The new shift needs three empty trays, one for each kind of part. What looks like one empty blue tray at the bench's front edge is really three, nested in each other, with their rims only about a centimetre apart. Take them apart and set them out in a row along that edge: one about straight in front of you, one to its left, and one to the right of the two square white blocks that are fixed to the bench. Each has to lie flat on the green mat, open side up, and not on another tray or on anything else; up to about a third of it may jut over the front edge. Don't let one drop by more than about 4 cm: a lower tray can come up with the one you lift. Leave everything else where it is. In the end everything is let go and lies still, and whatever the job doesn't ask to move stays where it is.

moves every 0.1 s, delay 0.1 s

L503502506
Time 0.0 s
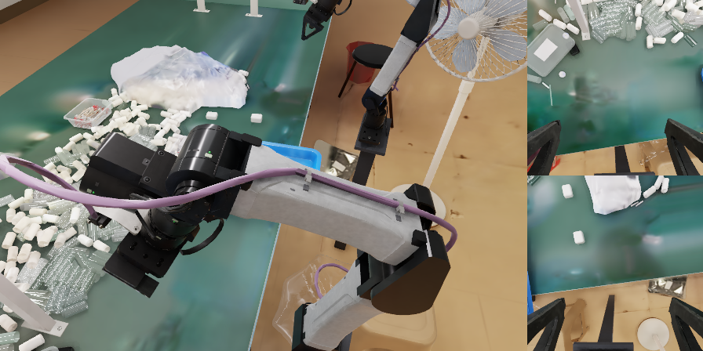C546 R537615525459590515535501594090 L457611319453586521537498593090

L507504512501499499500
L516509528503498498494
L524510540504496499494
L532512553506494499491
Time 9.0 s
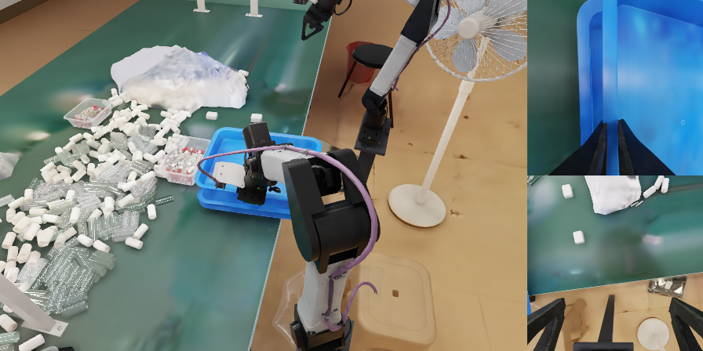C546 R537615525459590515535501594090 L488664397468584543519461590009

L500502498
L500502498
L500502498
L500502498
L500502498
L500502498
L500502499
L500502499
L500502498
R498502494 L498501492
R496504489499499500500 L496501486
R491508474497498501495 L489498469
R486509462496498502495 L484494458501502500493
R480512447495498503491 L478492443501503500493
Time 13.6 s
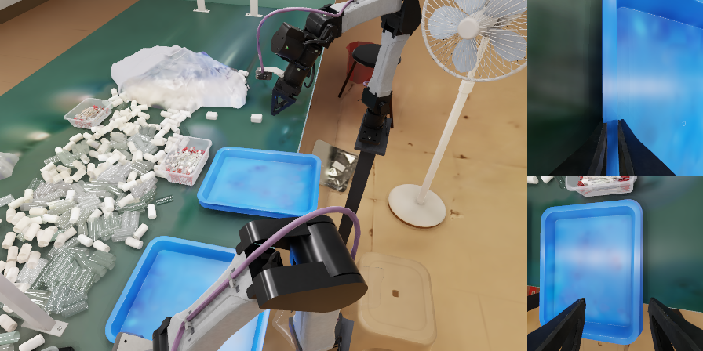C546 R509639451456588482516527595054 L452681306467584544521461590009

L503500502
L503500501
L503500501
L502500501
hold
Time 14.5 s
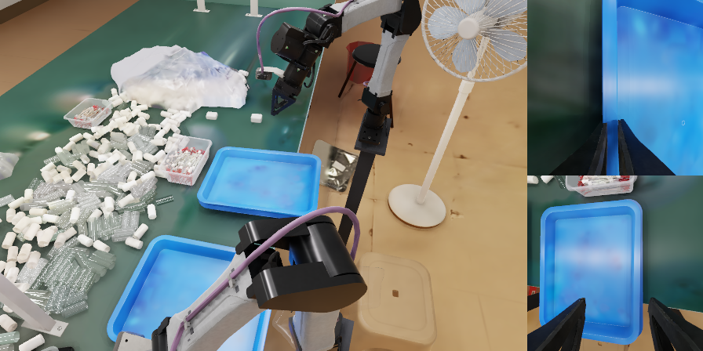C546 R509639451456588482516527595054 L452681306469584545521460589009

L500500500500500500528
L498500499499500501521
L494499497498499503500
L493499496498499504500
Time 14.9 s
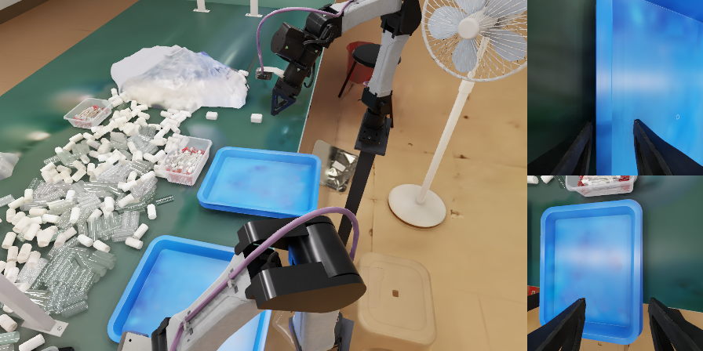C546 R509639451456588482516527595054 L455682307472584547519457588035

L493499496498500504500
L496493494498500503500
L501488492498500502500
L505473491
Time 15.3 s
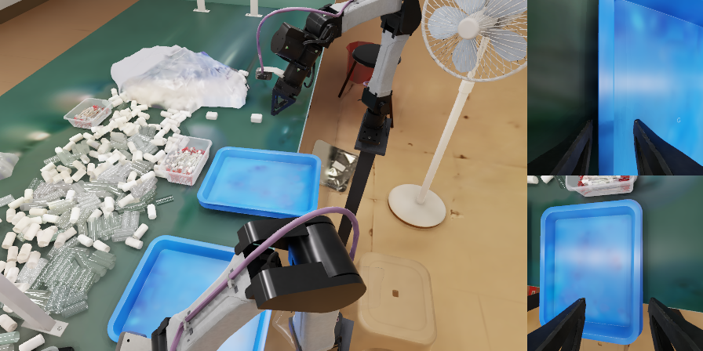C546 R509639451456588482516527595054 L454681307471584546520458588035

L507457490498500503500
L506441498498501503500
L510434509
L521440528499501499500
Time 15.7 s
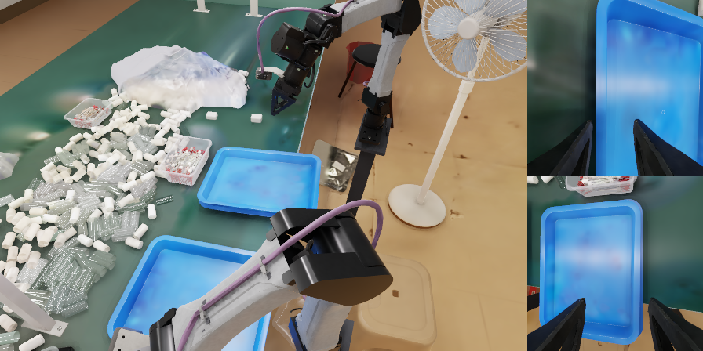C546 R509639451456588482516527595054 L454669305467583545520460589035

L532448544499500497500
L542462558498498496505
L544472561497495496505
L543481560496492496505
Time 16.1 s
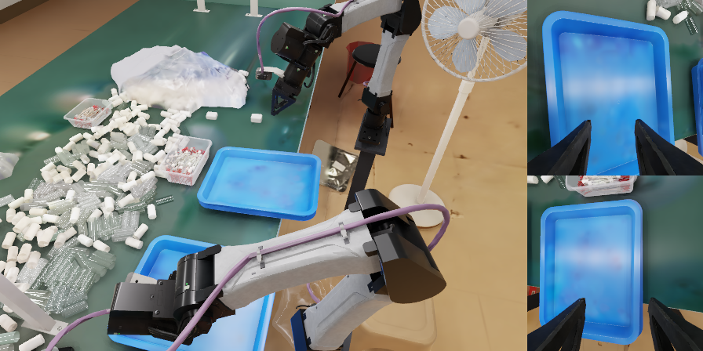C546 R509639451456588482516527595054 L462651322467582546529462588038

L541487557496489495500
L536488554495486496500
L532487552494484498500
L526480552495482501505
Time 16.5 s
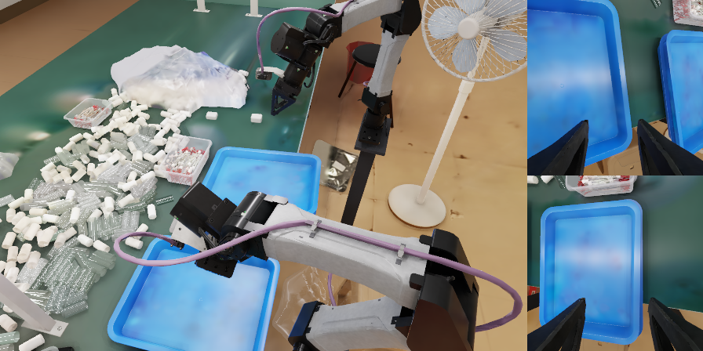C546 R509639451456588482516527595054 L479646346474585545533464587042

L520474554496481505505
L517474556497481506505
L518475557497482506500
L516475554497482506500
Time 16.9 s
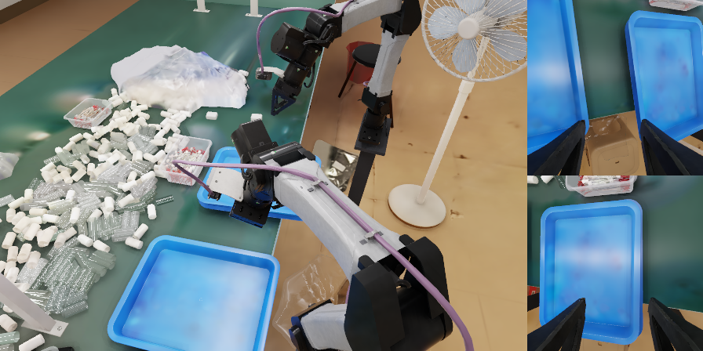C546 R509639451456588482516527595054 L493641368473588540531469590048

L516475551498484507500
L511479540498486507500
L508483530498488507500
L502487517498490506500
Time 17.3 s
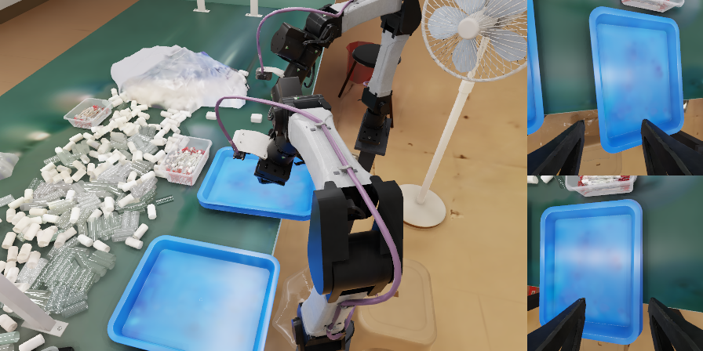C546 R509639451456588482516527595054 L502635388469588536525471592048

L498489509498492506500
L495492501498494505500
L493494497498495505500
L492495496499496505500
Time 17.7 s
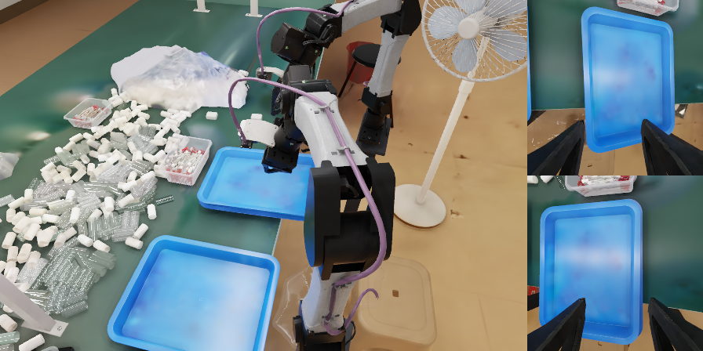C546 R509639451456588482516527595054 L504633393466588534521472594048

L492495496499497505500
L492495498499497505500
L492495498499498505500
L494495498499498505500
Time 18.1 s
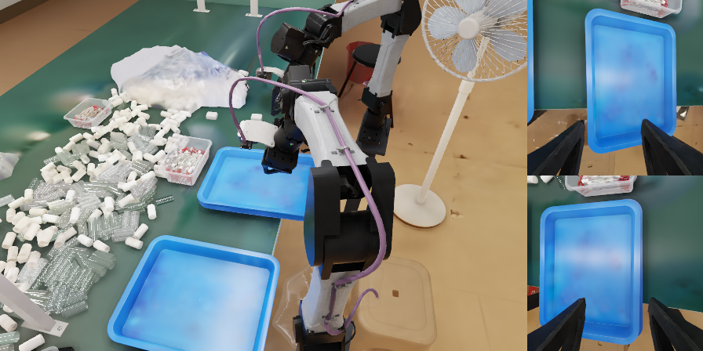C546 R509639451456588482516527595054 L504633392465588532519473594048

L496497499500499503500
L498498499
hold
hold
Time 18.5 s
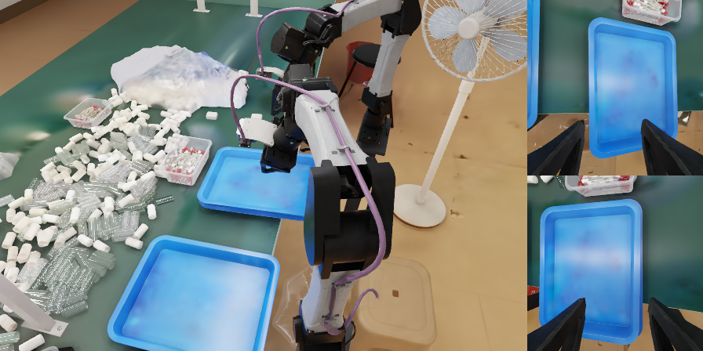C546 R509639451456588482516527595054 L502632392462587531519474595048

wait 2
L498506500
L496513500
L490532499502500499500
L486549496
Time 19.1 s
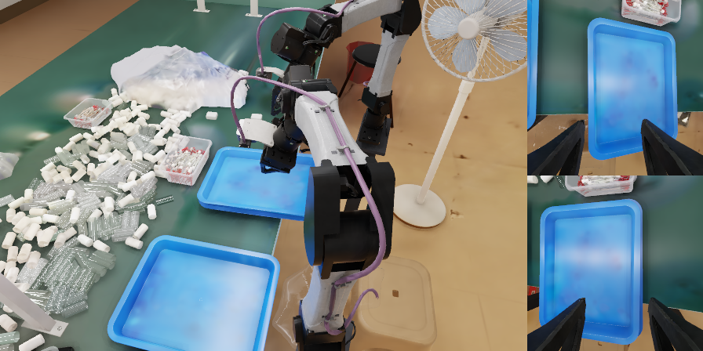C546 R509639451456588482516527595054 L502634392461587531519474595048

L481558496504501498500
L480555503508502498500
L482549509511503498500
L483545512513503498500
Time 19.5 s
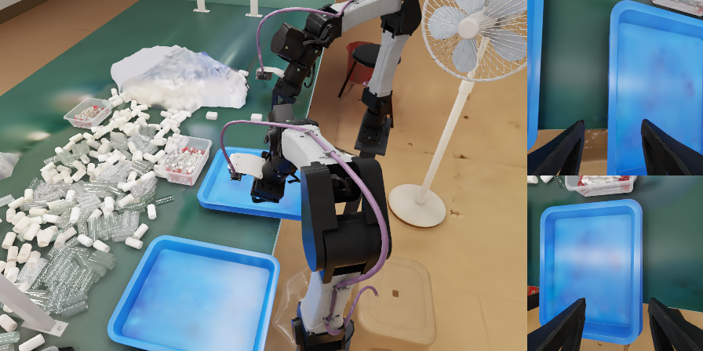C546 R509639451456588482516527595054 L496655387462589526516478596048

L488535515512504498500
L491530515509504499500
L494526516507504499500
L495527513505503499500
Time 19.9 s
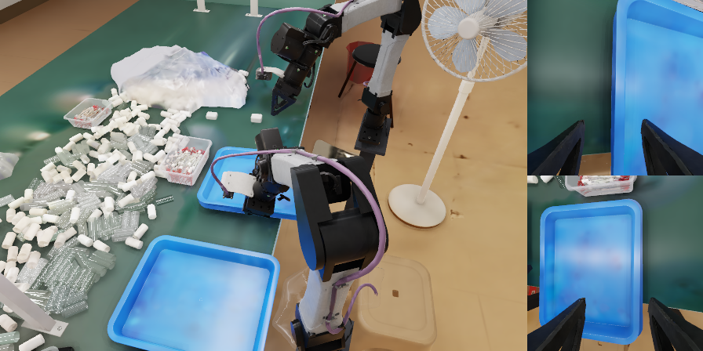C546 R509639451456588482516527595054 L492667388463587533516471594048

L496525509504503499500
L497522506503503499500
L499514504502503499500
L500509503502502498500
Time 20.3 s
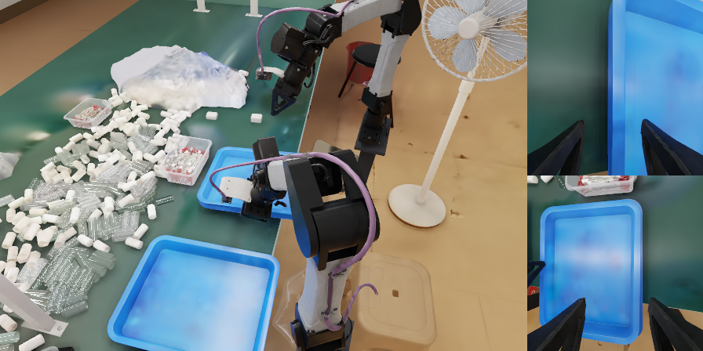C546 R509639451456588482516527595054 L490673391463586535517469594048

L501507501
L501507500
L501507499
L501508498
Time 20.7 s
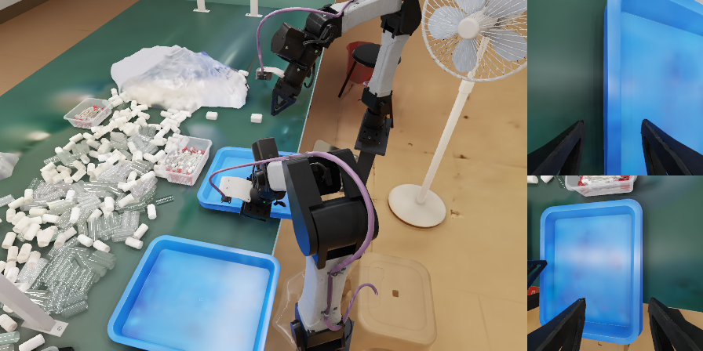C546 R509639451456588482516527595054 L490673392463585537517468593048

L501507497
L502506498
L502502499
hold
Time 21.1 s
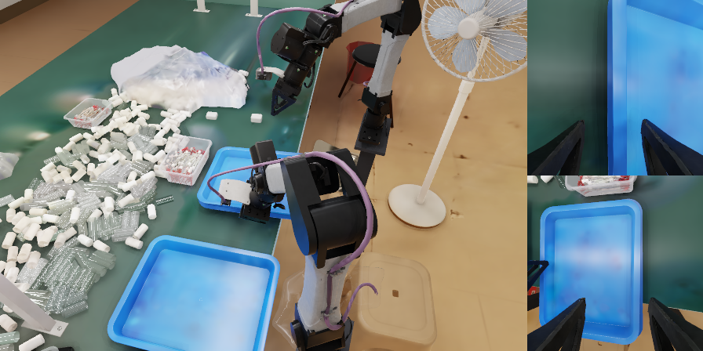C546 R509639451456588482516527595054 L490675391465586537518468593048

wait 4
L500498502
L501498505
L500497505500500501478
L500497504500500501478
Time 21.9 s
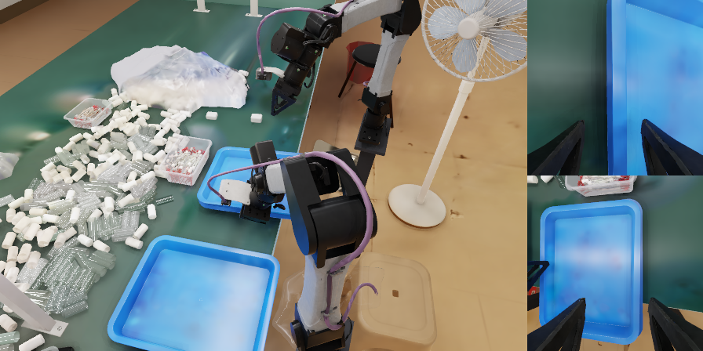C546 R509639451456588482516527595054 L490675391465586537518468593044

L499495504500500501477
L499494504500499501488
L499495504500499501478
L499496501499499501484
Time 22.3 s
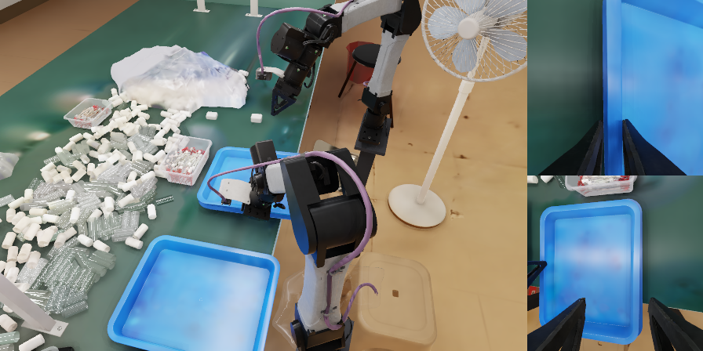C546 R509639451456588482516527595054 L490675392465586538518467592013

L498497500499499501491
L498497500499499501491
L498497500499499501491
L498491500502499501491
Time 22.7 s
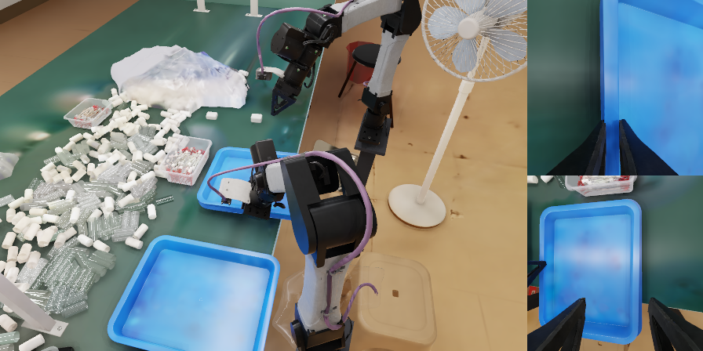C546 R509639451456588482516527595054 L490675392465586538518467593010

L498486500506499501491
L498482500508499501490
L499478500511500501490
L499480502510500501490
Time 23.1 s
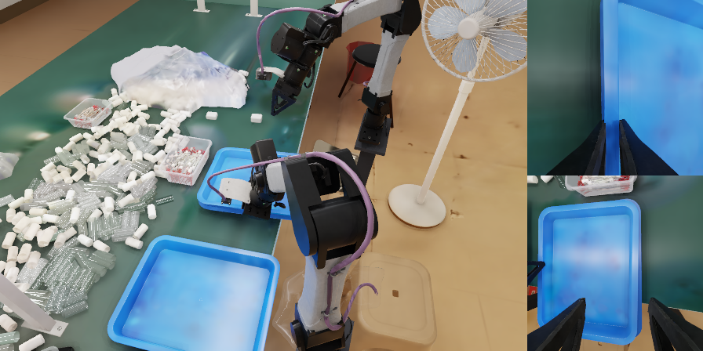C546 R509639451456588482516527595054 L491674391465586538518467593011

L498483505510500501490
L498487508509500501490
L498488508508500501490
L498487508509500501490
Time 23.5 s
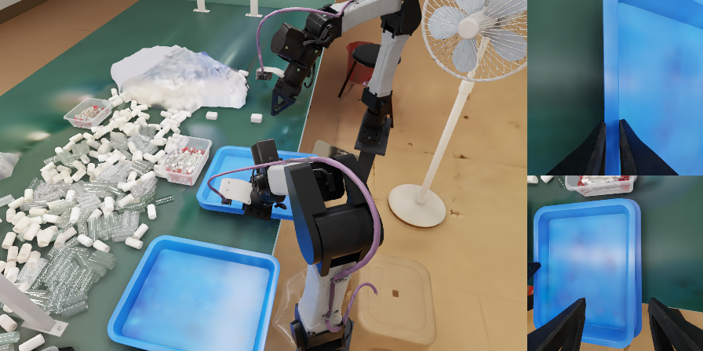C546 R509639451456588482516527595054 L491672390465585539518466592011

L498486509509500501490
L498487509508500501490
L498490509507500500490
L499494507505500500490
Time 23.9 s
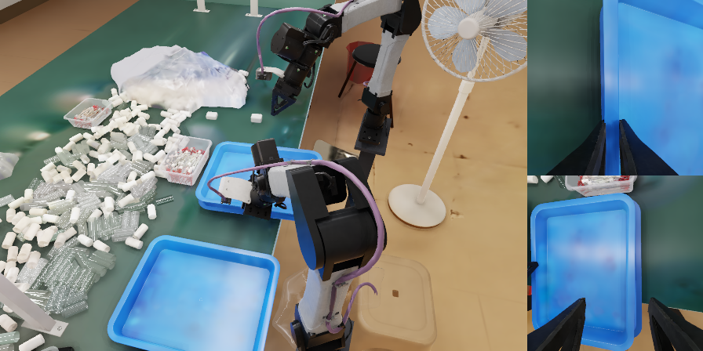C546 R509639451456588482516527595054 L490670391464583542518462591011

L500498504
hold
hold
hold
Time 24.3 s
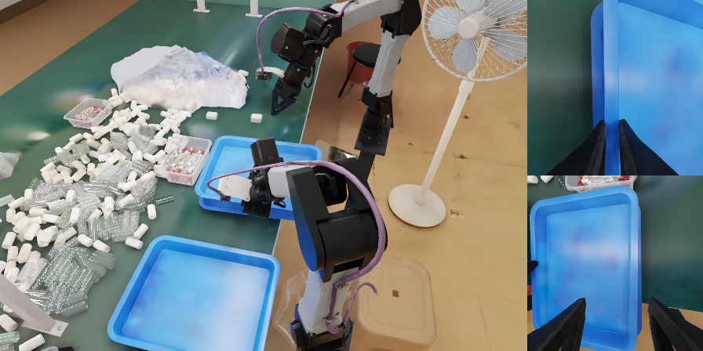C546 R509639451456588482516527595054 L490669392464582545518459589011

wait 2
L498500492
L496500485499501500490
L489499468
L484498457499503500490
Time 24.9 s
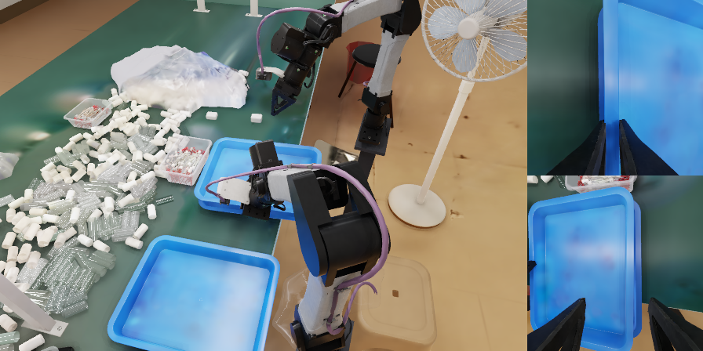C546 R509639451456588482516527595054 L489669389464582545518459589011

L481498447499504500490
L482498446498506500490
L487500451498508500490
L491502456497509499490
